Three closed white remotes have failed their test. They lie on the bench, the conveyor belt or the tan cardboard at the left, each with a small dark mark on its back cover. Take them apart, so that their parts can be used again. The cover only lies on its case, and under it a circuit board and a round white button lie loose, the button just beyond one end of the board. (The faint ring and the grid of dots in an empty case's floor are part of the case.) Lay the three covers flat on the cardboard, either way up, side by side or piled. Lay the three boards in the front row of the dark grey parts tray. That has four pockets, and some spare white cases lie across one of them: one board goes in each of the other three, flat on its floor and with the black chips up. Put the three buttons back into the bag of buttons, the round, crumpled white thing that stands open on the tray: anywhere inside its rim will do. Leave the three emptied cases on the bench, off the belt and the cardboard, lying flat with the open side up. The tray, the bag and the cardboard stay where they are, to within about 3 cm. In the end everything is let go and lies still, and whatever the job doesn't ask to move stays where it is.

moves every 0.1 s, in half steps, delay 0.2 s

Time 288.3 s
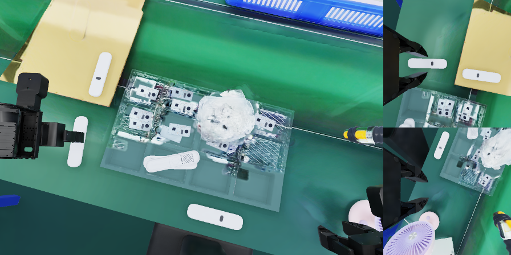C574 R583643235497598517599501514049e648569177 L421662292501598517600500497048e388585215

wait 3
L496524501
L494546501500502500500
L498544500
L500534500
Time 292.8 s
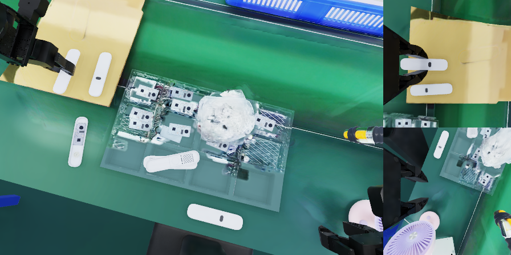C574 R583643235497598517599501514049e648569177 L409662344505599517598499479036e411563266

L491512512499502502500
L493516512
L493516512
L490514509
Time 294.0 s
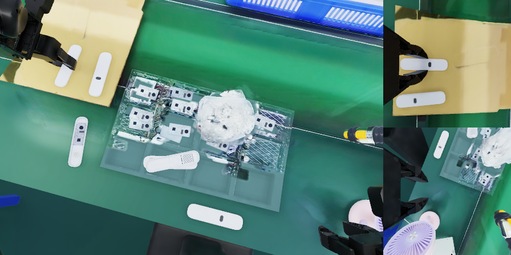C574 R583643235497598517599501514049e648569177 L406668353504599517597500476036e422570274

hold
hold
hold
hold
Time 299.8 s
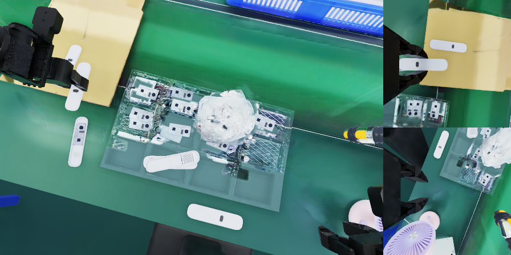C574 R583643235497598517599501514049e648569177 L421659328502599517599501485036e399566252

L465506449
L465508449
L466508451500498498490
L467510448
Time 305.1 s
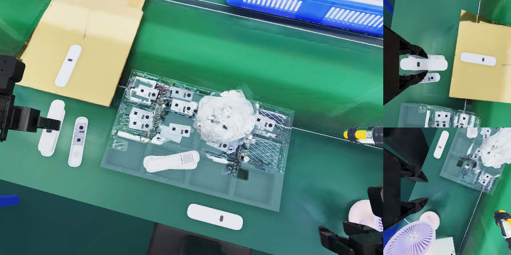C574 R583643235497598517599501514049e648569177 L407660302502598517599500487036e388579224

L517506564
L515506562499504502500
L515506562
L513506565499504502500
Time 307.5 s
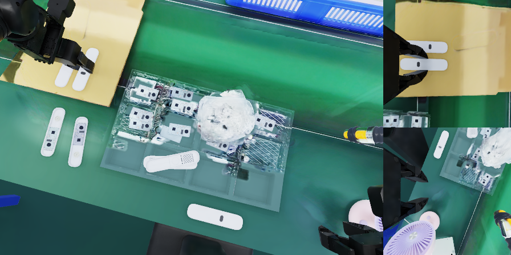C574 R583643235497598517599501514049e648569177 L421668349504598517597500475036e417568271

L498502500500500500509
hold
hold
hold
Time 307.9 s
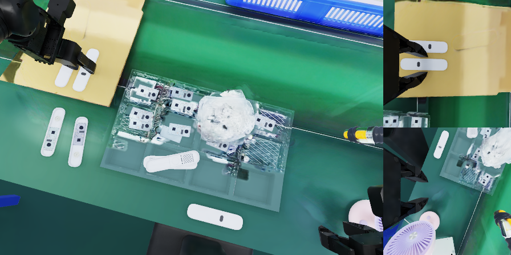C574 R583643235497598517599501514049e648569177 L421668349504598517597500475047e417568271

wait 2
L499482496500508500500
L496464493499516502500
L492464481499526502500
L489474470499534502500
L485486460497536503495
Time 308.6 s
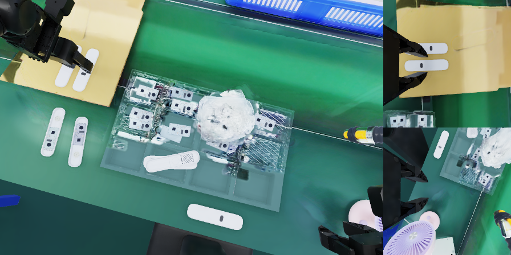C574 R583643235497598517599501514049e648569177 L419664348504599516594501467047e416565270

L488488460497536503495
L488492458497536503491
L486494458499538502493
L487496460499538502491
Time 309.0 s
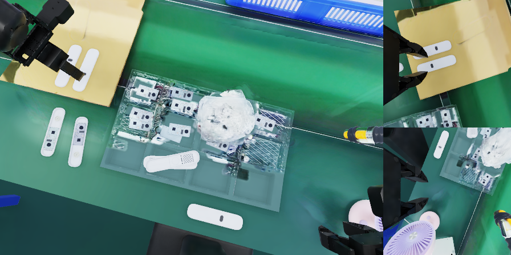C574 R583643235497598517599501514049e648569177 L416661341505599512582503443043e408562263

L488498458497536503494
L488498460497536503493
L486500458497538503495
L486500458499538502500
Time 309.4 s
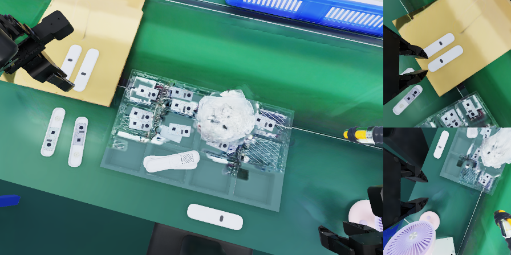C574 R583643235497598517599501514049e648569177 L412660333505599509566504425034e402562255

L488500460498536500500
L490500459498536500500
L489500462499536502500
L493504463498536500500
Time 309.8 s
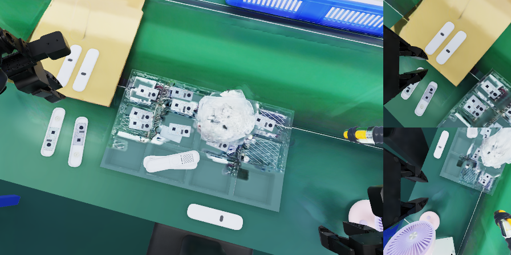C574 R583643235497598517599501514049e648569177 L408660325504600505542503410030e395566245

L492504465498534500500
L497502480500520500500
L496502484500516500500
L493502481500522500500
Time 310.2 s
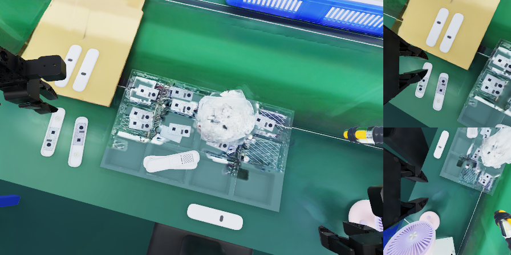C574 R583643235497598517599501514049e648569177 L404661316501600502515502401030e390581232

L493508477498520500500
L492504485500512500500
L496506491500510500500
L496510493500510500500
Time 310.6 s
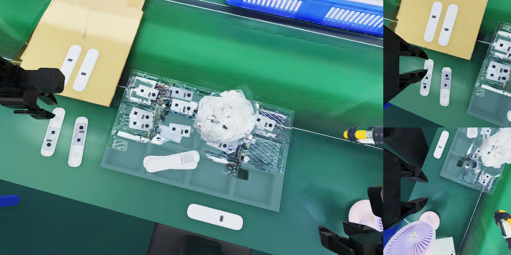C574 R583643235497598517599501514049e648569177 L403662312501600501501501400030e389585228

L494510493498512500500
L494510491500512500500
L494510493500512502500
L497508495500508500500
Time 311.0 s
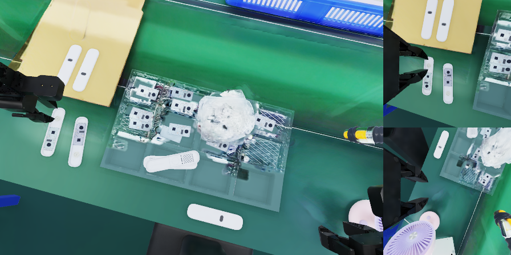C574 R583643235497598517599501514049e648569177 L402664310500600500492500400030e389586226

L498504499
hold
hold
hold
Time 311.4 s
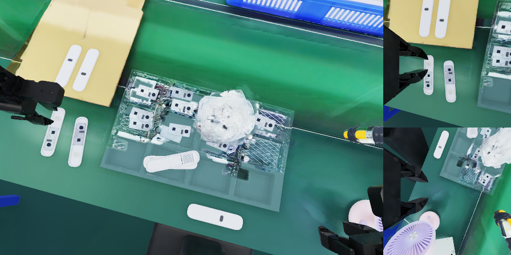C574 R583643235497598517599501514049e648569177 L402665309500600500488500401030e389586226

L502520501
L504540501
L501542496
L499532496
L500518498499500502476
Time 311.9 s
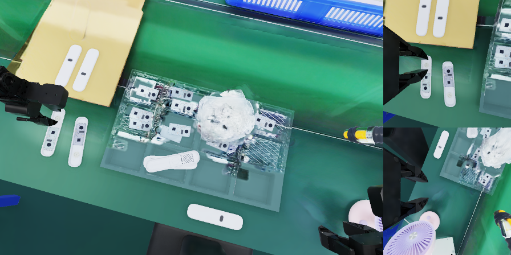C574 R583643235497598517599501514049e648569177 L402670310500600501488501401030e389585227

L500506498499500502476
L502502500500500500483
L501502498500500498490
L501502498500500498490
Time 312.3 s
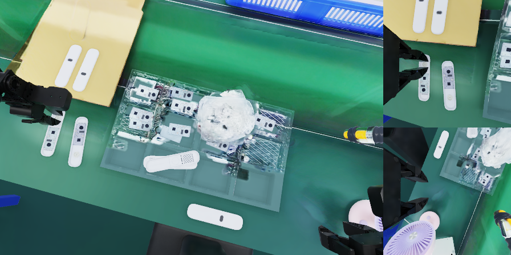C574 R583643235497598517599501514049e648569177 L402673310499600500488500401017e389584228

L501502498500500500490
L501490498
L501478498
L501450504
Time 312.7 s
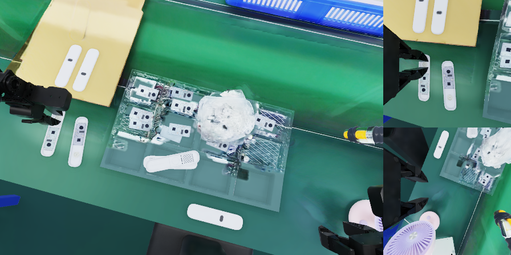C574 R583643235497598517599501514049e648569177 L402673309499600500487500401017e389584228

L501430504
L502454508
L501484506
hold
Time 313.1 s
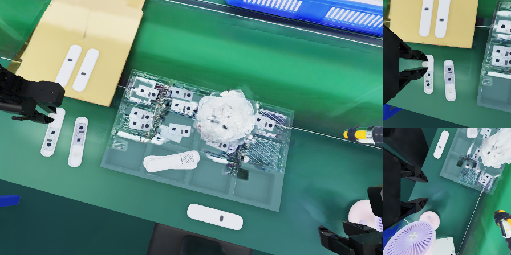C574 R583643235497598517599501514049e648569177 L402664309499600500488499401017e389586225

hold
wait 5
L524496498500498498490
L549494497501494498490
L565494495501492498490
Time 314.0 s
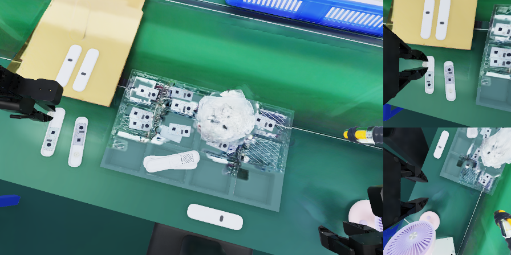C574 R583643235497598517599501514049e648569177 L403663309500600500488500401017e389586225

L570494494501494498490
L573492495501494498490
L573490495501494498490
L571490496501494498490
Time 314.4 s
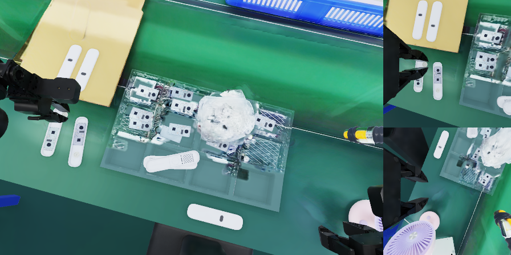C574 R583643235497598517599501514049e648569177 L413661308501600501493501400017e389585226

L571492496501494498490
L568492494502492500490
L568490494502492500490
L568490494502494500490
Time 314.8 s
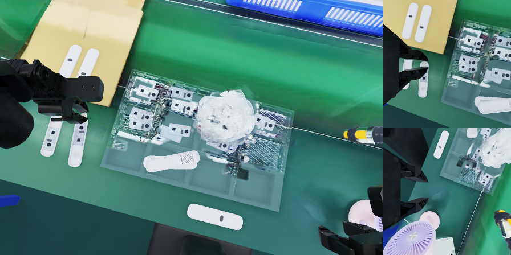C574 R583643235497598517599501514049e648569177 L429660307503600503501503400017e390579232

L565490495502494500490
L565490495502494500490
L565490495502494500490e536436559
L565490495500494500490e540448558
